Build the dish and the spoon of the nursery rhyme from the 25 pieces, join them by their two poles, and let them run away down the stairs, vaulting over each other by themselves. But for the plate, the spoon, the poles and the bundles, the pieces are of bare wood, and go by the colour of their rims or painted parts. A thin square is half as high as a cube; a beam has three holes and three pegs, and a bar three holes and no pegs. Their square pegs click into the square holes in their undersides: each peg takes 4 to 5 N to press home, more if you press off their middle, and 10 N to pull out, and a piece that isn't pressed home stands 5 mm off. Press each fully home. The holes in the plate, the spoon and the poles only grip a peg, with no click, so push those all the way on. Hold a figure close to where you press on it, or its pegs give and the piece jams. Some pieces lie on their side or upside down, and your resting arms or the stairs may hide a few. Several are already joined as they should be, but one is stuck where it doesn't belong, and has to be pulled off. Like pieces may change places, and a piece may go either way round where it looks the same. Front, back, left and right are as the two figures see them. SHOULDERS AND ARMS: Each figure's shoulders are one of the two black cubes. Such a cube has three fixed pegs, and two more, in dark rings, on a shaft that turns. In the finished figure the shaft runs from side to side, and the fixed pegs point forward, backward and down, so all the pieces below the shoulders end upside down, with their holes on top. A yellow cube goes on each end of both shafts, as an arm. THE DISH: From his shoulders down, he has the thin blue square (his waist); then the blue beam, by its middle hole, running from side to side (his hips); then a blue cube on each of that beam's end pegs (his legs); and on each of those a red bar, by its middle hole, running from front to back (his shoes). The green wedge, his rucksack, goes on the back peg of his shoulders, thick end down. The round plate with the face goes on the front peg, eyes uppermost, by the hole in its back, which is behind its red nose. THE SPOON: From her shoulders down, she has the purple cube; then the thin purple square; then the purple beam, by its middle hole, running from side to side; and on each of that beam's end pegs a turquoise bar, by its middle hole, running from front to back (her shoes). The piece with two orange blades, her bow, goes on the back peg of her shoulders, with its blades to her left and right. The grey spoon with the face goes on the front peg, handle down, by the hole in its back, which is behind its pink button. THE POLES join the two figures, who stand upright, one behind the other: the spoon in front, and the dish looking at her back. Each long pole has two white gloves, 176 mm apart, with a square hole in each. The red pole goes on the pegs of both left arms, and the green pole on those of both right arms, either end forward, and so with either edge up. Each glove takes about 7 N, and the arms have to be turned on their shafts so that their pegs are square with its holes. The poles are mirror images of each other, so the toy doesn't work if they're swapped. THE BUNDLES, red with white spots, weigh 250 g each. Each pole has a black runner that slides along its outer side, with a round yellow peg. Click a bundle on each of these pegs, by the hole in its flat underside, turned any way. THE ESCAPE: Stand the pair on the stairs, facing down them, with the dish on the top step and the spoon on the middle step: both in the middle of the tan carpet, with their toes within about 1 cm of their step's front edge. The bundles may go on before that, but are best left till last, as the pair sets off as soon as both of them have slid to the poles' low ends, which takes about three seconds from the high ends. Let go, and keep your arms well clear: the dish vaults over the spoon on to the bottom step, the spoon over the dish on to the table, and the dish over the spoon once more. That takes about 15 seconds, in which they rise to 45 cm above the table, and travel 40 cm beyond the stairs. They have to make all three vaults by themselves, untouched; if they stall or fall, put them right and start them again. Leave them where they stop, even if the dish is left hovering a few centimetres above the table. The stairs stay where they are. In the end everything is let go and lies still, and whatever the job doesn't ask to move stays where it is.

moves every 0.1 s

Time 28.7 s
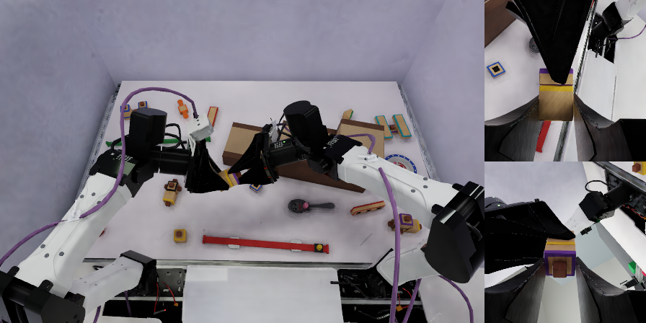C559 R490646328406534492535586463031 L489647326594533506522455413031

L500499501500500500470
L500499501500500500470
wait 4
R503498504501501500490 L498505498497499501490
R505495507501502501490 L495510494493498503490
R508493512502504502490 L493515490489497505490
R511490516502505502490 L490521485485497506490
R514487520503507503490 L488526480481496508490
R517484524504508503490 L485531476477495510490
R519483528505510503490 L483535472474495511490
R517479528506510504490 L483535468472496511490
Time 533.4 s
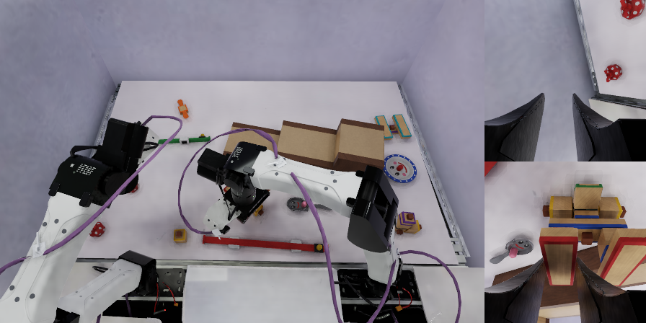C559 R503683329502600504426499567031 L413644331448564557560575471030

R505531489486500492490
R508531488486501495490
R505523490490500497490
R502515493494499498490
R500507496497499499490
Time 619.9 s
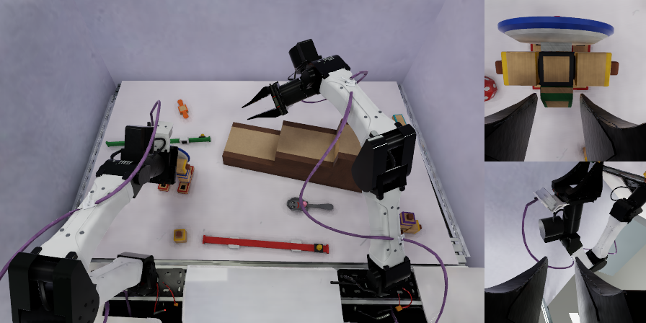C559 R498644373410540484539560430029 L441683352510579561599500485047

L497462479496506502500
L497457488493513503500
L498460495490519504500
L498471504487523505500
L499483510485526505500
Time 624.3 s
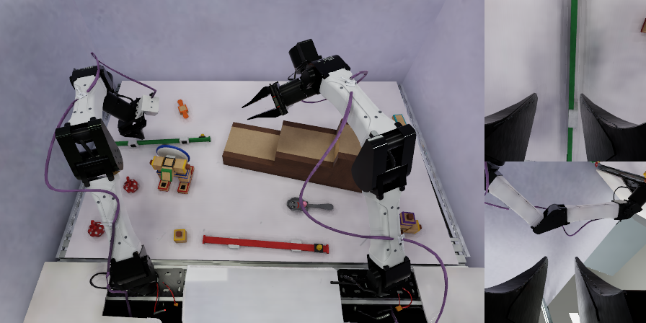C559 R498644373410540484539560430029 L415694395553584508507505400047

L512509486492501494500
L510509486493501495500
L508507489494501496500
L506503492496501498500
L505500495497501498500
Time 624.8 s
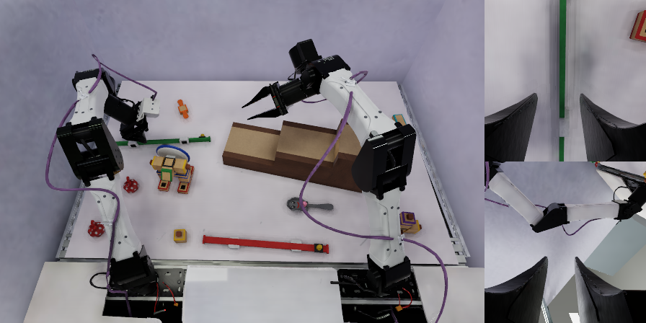C559 R498644373410540484539560430029 L417696393556583504507500400047

L504500496
L504500496
L503499497
L503497499
L503497499
L503497499
L503497499
L503497499
L503497499
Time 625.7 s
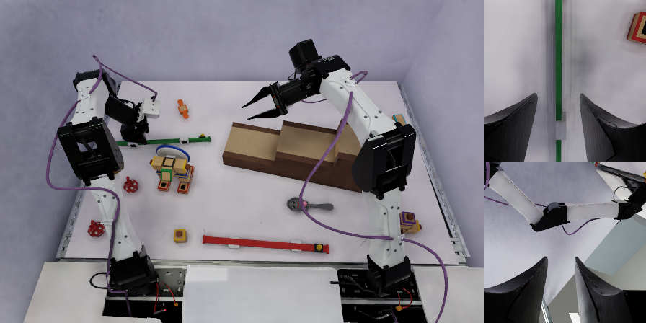C559 R498644373410540484539560430029 L418697392557582502506498400047

L502497499
L502497500
L501497500
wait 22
L504502502501500501500
L507505503
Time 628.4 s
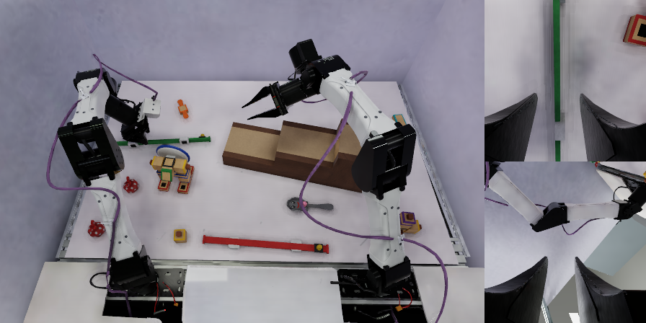C559 R498644373410540484539560430029 L419696392557582501505497400047

L511511503
L512515503
L508512502
L505508505503497502500
L503505506504497502500
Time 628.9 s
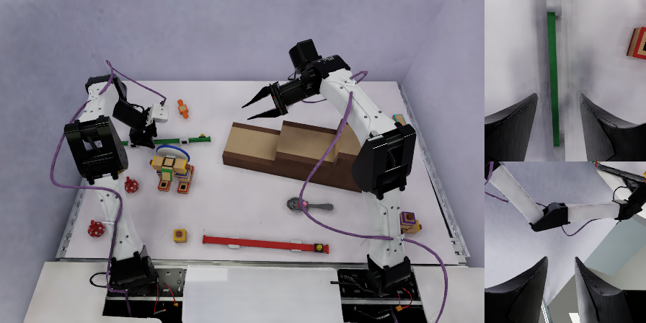C559 R498644373410540484539560430029 L423703391558582498504495400047

L504504505504497502500
L503499505504498502500
L503497505504498501500
L503497505504498501500
L503498504503497501500
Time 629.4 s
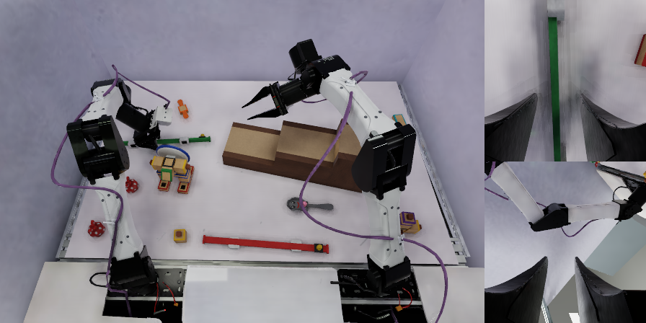C559 R498644373410540484539560430029 L425706392557582499504496400047

L503498503503497501500
L503498503503498501500
L503498502503498501500
L502498502502498501500
L501498502
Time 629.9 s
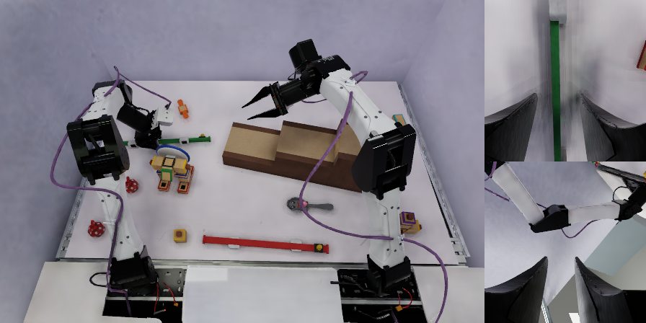C559 R498644373410540484539560430029 L425706392557582500505497400047

L501498501
L501498501
L500498501
L499498500
L499498500
L500498500
L499498500
L500498500
L500498500
L499498500
L499498500
L499498500
L500498500
L499498500
L500498500501499501460
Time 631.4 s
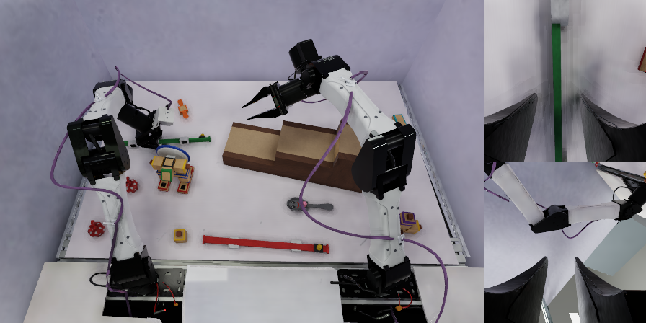C559 R498644373410540484539560430029 L426706393557582501505498400041

L499498500501499501460
L499498500501499501465
L499497500501499501494
L499498500501499501495
L499498500501499501495
L499498500
L499498500
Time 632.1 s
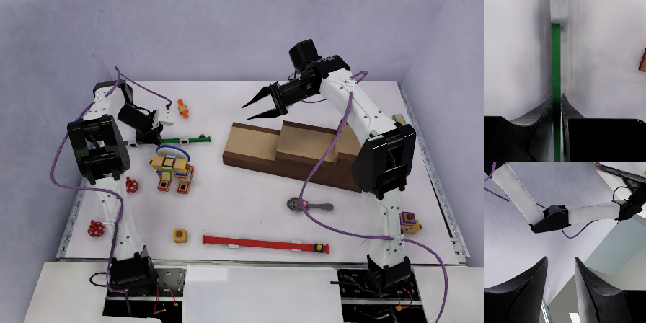C559 R498644373410540484539560430029 L426706393557582501505498400007

L499497500
L499497500
L499497500
L499497500
L499498500
L499497500
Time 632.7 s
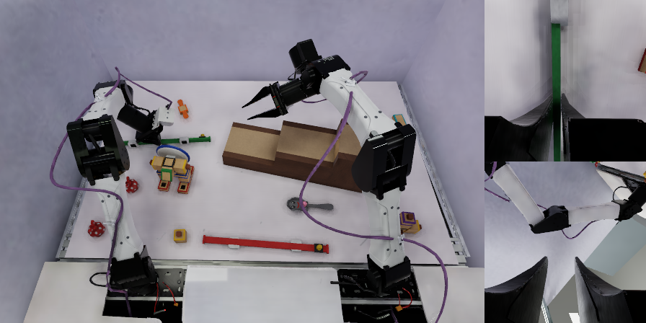C559 R498644373410540484539560430029 L426706392557582502506498400007

L499497500
L499497500
L499498500
L499498500
L499498500
R500500500500500500512 L499494501
R500500500500500500512 L499491501
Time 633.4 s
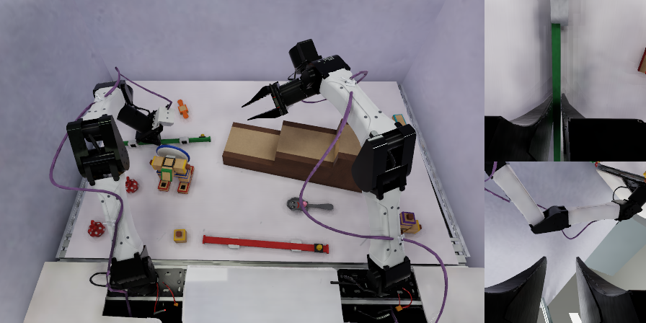C559 R498644373410540484539560430036 L426706392557582502506498400007

R500500500500500500509 L500482501501500502495
L501473501502501503495
L504459502506504507495
L507448504509507511495
L505451503509507512494
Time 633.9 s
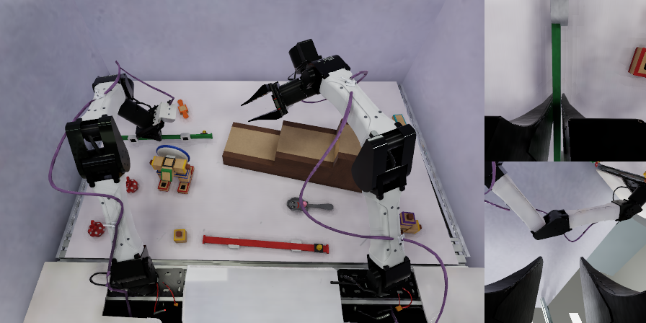C559 R498644373410540484539560430040 L429698393555584504502503400007

L506452502510509515494
L504456500511509517494
L504457498512510520494
L506454497514511521494
L507455496515511522494
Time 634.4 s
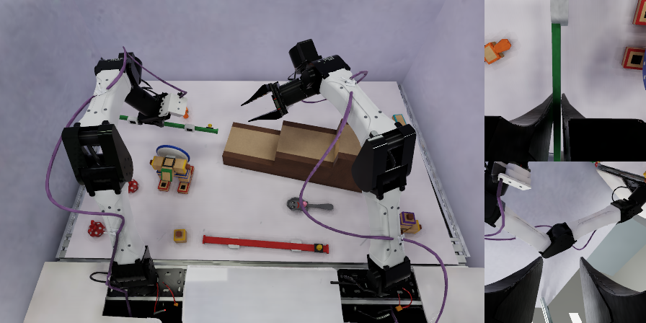C559 R498644373410540484539560430040 L435679392542590512489518402007

L505458497515510523494
L504462498515509524494
L504462499516509524494
L504462498517508524494
L504460497518507524494
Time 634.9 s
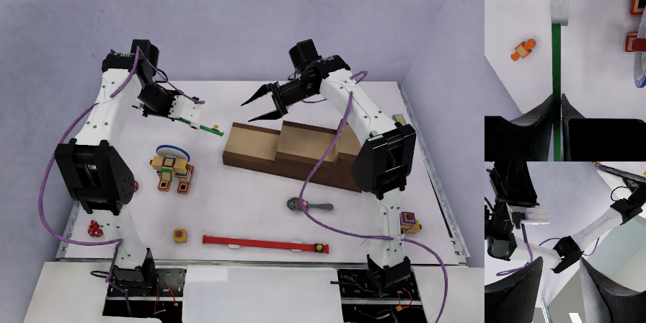C559 R498644373410540484539560430040 L443663388525594524471531410007

L505459496518506524494
L507459497519505524494
L509462496519504525494
L510466495519503526494
L512469494518501526494
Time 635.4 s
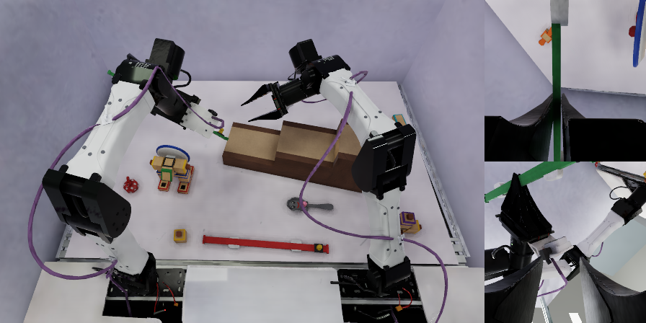C559 R498644373410540484539560430040 L452650381509591541452539422007

L513470495519500526494
L516474494519498526494
L519477493519497526494
R500500499498501499500 L521480492520496525494
R501500498497501498500 L523482492520496524494
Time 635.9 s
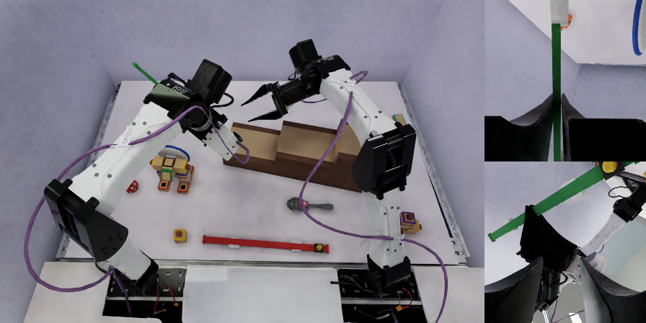C559 R498644373410540484539559429040 L466644372491583555434537434007

R501500498496501498500 L512484497518495519494
R502500495494503496500 L513483496519495517494
R502500494492504494500 L515485495519496516494
R503501493491504494500 L516486494518497515494
R505501489489505491500 L522488490518499515494
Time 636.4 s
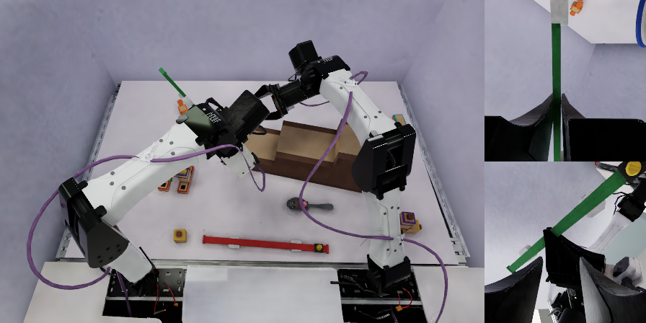C559 R499645373410541483538554425040 L476643365482572567425534443007

R507501486487505490500 L523489489519500515494
R508499484487505489500 L522491490519500514494
R512497479487505489500 L525493487519501514494
R516497474487504489500 L526494486520502513494
R518498472487504489500 L525494486519502513494
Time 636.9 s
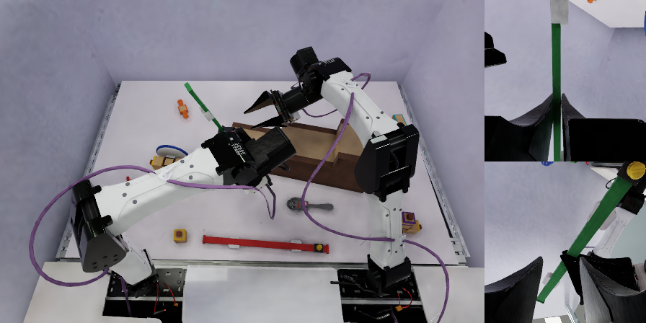C559 R501648368414546480540537416040 L487642356482560578416532456007

R521493471489504488500 L523496488518502512494
R523490471490504487500 L517495492516500510494
R523488472491504487500 L513496496515499509494
R520489474492504488500 L510496498514498508494
R514494475493503489500 L509497499513498507494
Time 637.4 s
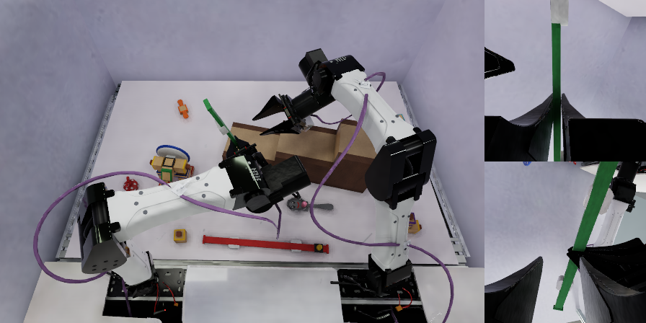C559 R507644360418553478540525412040 L493642349484552584412530464007

R509499477494503489500 L507497500512498507494
R506502479495502490500 L507496501511498506494
R504502481496502491500 L506496502511498506494
R503500483497502493500 L505496503510498506494
R500501484497501495500 L504497505510498506494
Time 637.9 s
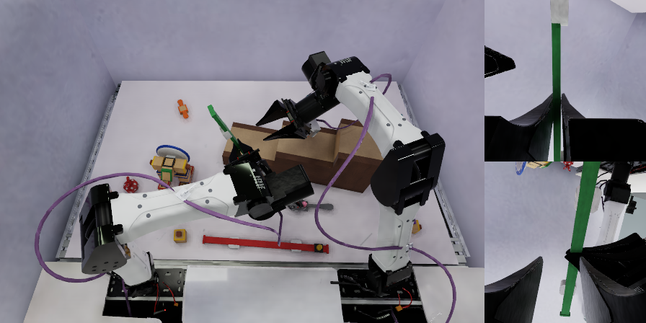C559 R508645357421557478538518409040 L495642348484549586411531466007

R497502485498500496500 L503497505509497505494
R495502488499500497500 L503496506509497505494
R496501490 L503495506509497505494
R498499492 L503496506509497505494
R500498493 L503496506509497505494
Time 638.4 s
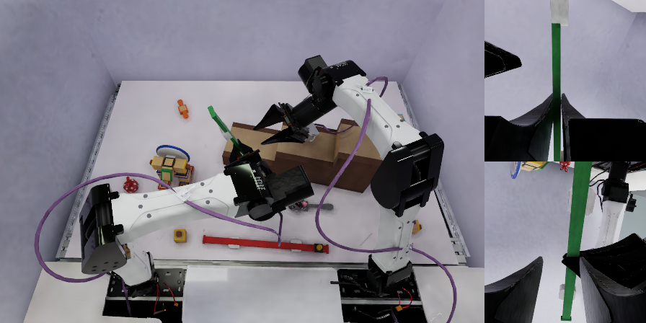C559 R507647355422557476539515409040 L495642348484548586411531466007

R500497493502500498500 L503496506508497505494
R501497492502500498500 L503496506508497505494
R501497492 L503496506508497505494
R501496492 L503496506508497505494
R501496492 L503496506508497505494
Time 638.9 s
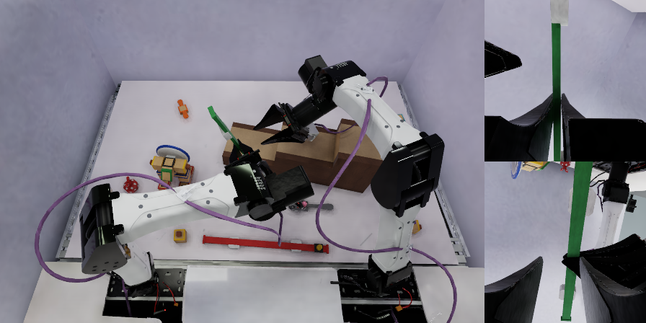C559 R507647355422557476539515409040 L495642348484548586411531466007

R501496492 L503496506508498505494
R501496492 L502495505508498505494
R501496492 L501492504507498503494
R501496492 L499491503506498503494
R500496493 L499492502506499503494
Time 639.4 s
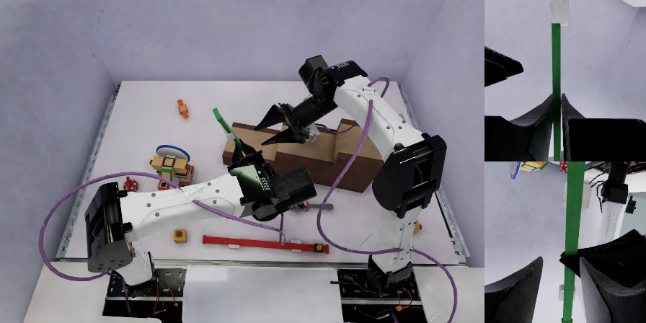C559 R507646354422558477539516409040 L496643348482546587411529466007

R500498495 L499492502505499502494
L499492502505499502494
R500504500 L499492502505499502494
R500504501 L499492502505499502494
R500503501 L499492502505499502494
R500503501 L499492502505499502494
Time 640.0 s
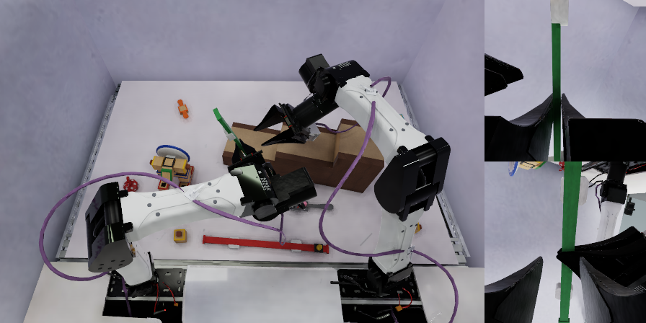C559 R507645353422559477539516409040 L496643348482545587411529466007

R500503501 L499492502505499502494
R500503501 L499493502505499502494
R500503501 L500495501503499502494
R500503501 L500497501
R500503501
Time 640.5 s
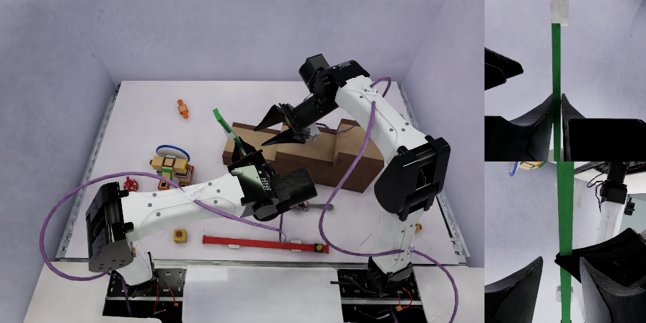C559 R507645353423559477539516409040 L495642349481542589411530467007

R500503501
R499503501
R499503501
R499503501
R500503501
R500502501
R500502501
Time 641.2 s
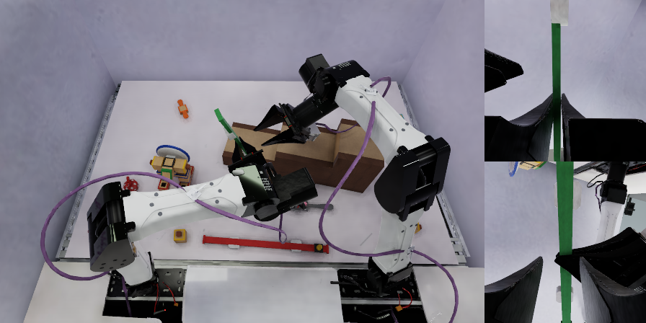C559 R507645353423559478539516409040 L496642349480541589410529467007

R500503501
R499503501
R500502501
R500502501
R500502501
R500502501
R500502501
R499502500
R499502500
R500502500
R500502500
R500502500
R500502501
R499502500
R500502500
R500502500
R500502501
R498506498500499500516
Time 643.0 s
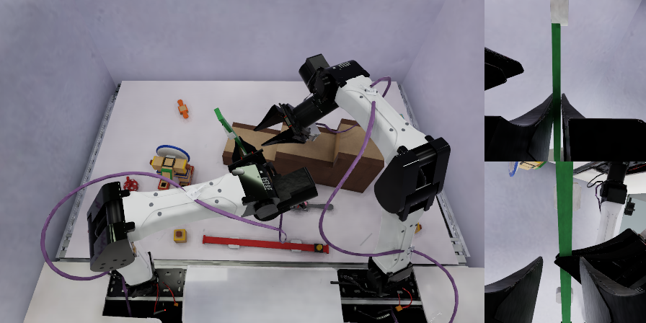C559 R507645353423559478539516409042 L496641349480541589410529466007

R496510495500499501516
R496510495500499501512
R495507496
R490501497504499502500
R486502496504500502500
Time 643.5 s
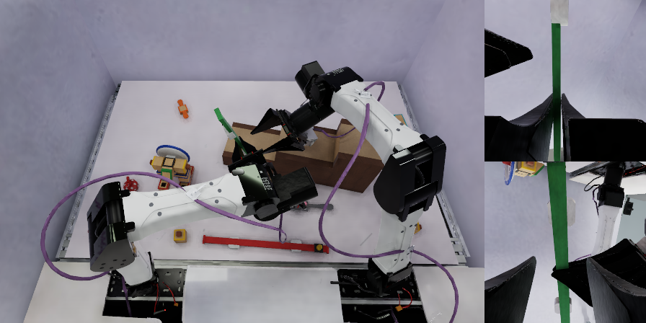C559 R506650352423559475540514409055 L496641349480541589410529466007

R488502496503500502500
R487502495503500502500
R489498498504500502500
R489498498504501502500
R491497497504501502500
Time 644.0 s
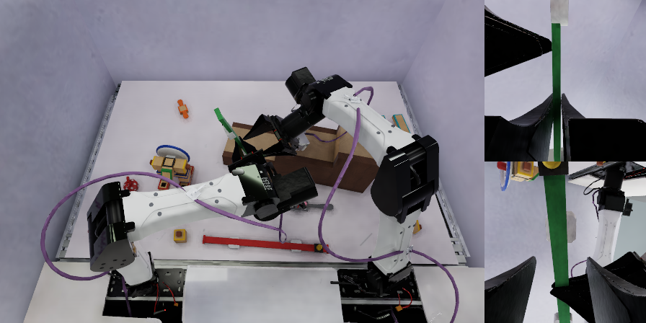C559 R501654351424559474541513410055 L496641349480541589410529466007

R492498497504501502500
R493496498504501502500
R493494498505500503500
R493493497505500503500
R493493497504500503500
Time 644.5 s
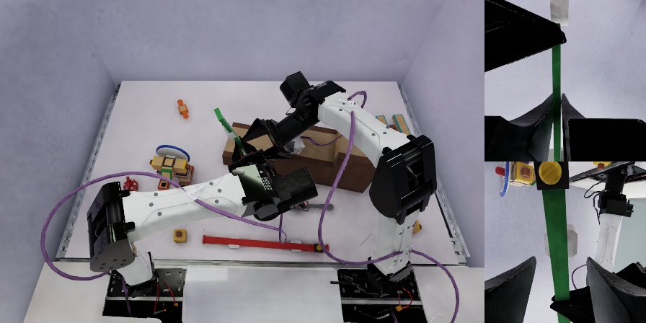C559 R498657350424560474540513409055 L496641349480541589410529467007

R496492497504500502500
R497490498504500503500
R499490499504500502500
R500490499504500502500
R500490498504500502500
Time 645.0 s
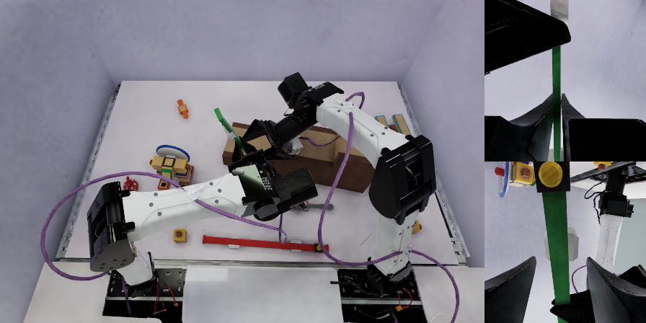C559 R497657350424560475540513409055 L496641349480541589410529467007

R500490498504500502500
R500490498504500502500
R500489498504500502500
R500489498504500503500
R500490498503500502500
R499492499503500502500
R499494499
R499494499
R499494499
R500494498
R500494498
R500494498
R500494499
R500494499
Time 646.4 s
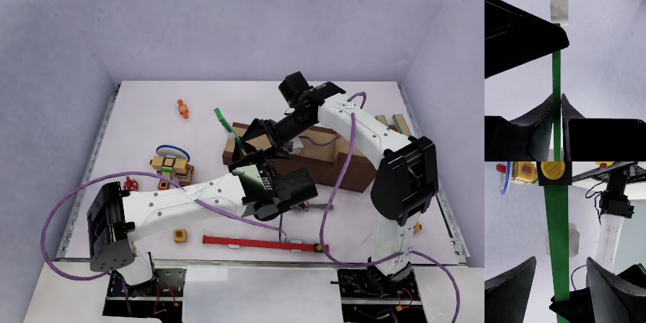C559 R498656350423560476540515410055 L496641349480541589410529467007

R500494499
R500495499
R499495499
R499496499
R500496499
R500497499
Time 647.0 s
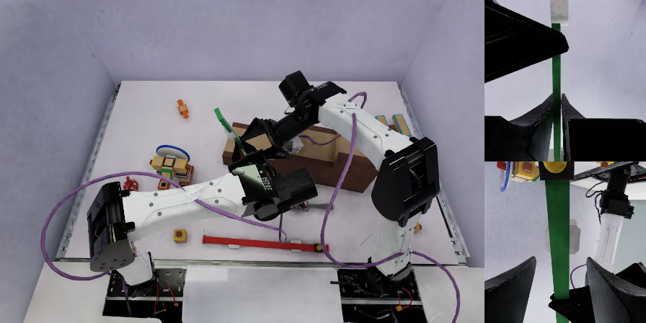C559 R497655350423559476540516410055 L496641349480541589410529467007

R500498499
R500497499
R500497499
R500497500
R500497500
R500497500
R500497500
R500497500
R500497500
R500497500501500501460
R500498500501500501460
R500499500500500500460
R500500500500500500481
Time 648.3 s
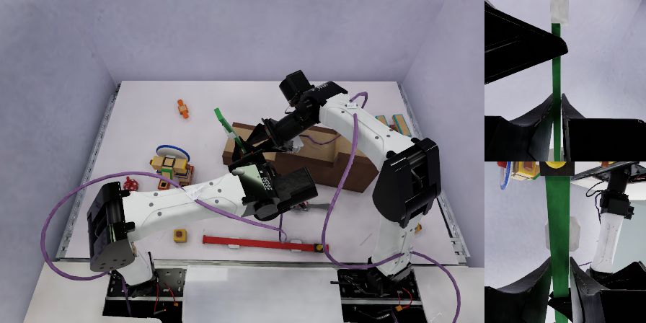C559 R497655350423559477540517410017 L496641349480541589410529467007

R500500500500500500483
R500500500500500500483
R500500500499500500483
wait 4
L500501500500500500516
L500501500500500500516
L500501500500500500514
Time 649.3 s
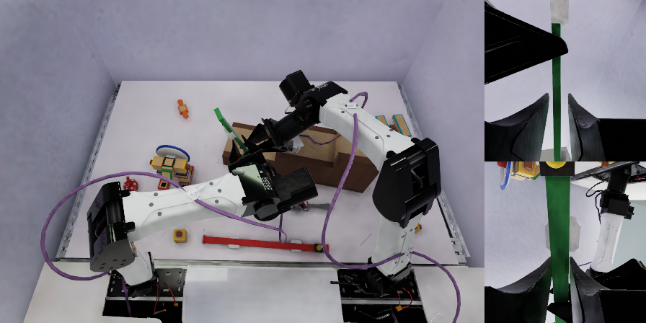C559 R497655350423559477540517410017 L496641349480541589410529467021

hold
hold
hold
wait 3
L501502497
L501503494
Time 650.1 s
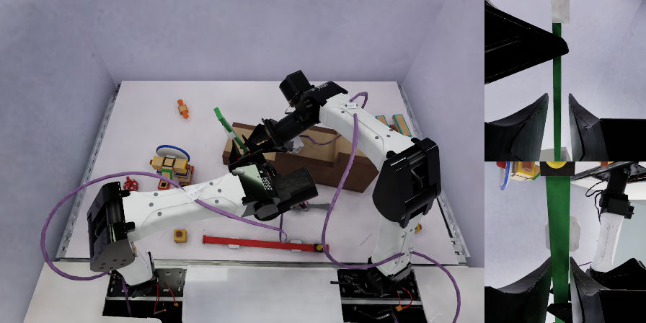C559 R498655349423559477540516410017 L496641349480541589411530467022

L503505487
L504507481
L504509472499499500500
L504509466
R499503502502500500490 L500504465500496495500
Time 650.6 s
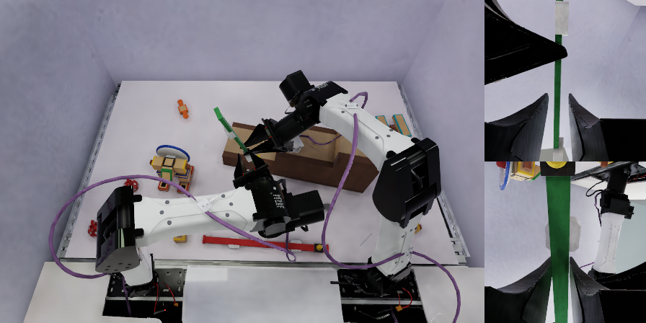C559 R498655349423559477540517410017 L499644340484542589411532468022

R499506504504500498490 L495500466501493491500
R499511508509501496490 L489496475501490486500
R498517513513501494490 L486493482500487482500
R498523520520502491490 L484493490499486479500
R498528525524502489490 L483494493498486478500
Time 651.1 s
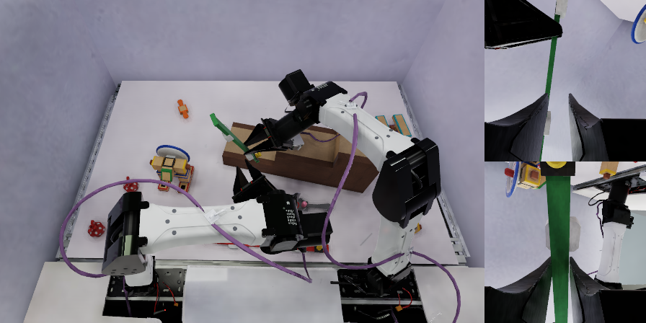C559 R498657352426564483539521411017 L498642332484544589423551461022

R499531529527502488490 L484495496498487478500
R500532532529503487490 L483494498497487477500
R501532534530503486490 L483490499498487475500
R503532535530503485490 L481486501498486474500
R504529535530503485490 L480484502498486473500
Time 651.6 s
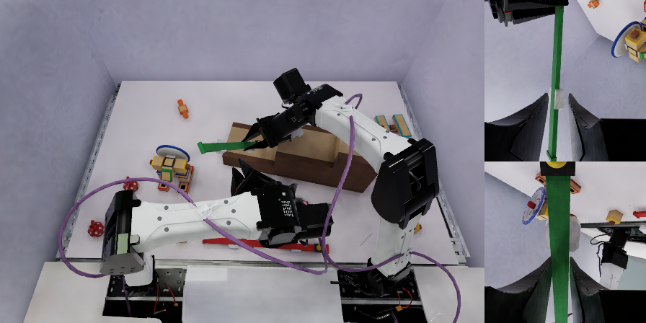C559 R498664361435576504541539418017 L496640332485548586445568452022

R505526535530502485490 L480483503498486473500
R507525532529501483490 L479484503498487473500
R508522529529499482490 L480484503498487473500
R509519516525493482490 L480484502498487472500
R511517505521488481490 L481483502499487471500
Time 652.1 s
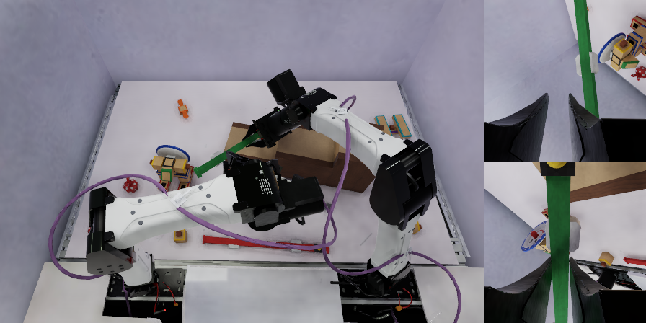C559 R499670368449583523551551431017 L490635335486553584474580446022

R511514489513482483490 L480482502499487471500
R511511476507478484490 L480482503499488471500
R509506467503476487490 L476479503498488470500
R508503463500474489490 L473477503497488470500
R507503462498475491490 L471473503497489471500
